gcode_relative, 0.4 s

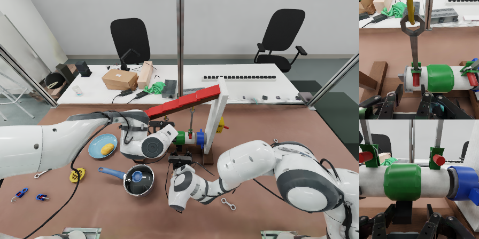R 481 -10 113, 95 -7 -29, -7 -100 3, 61. L 495 86 234, 60 -2 -80, -3 -100 0, 36. Camera 69 1 930, 63 0 -78, 0 -100 0

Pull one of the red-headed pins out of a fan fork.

T1 G91 G1 X0.0 Y1.0 Z0.0 A0.0 B-0.1 C0.1 S61.6
T2 G91 G1 X3.1 Y0.0 Z-4.0 A0.0 B0.0 C0.0 S35.6
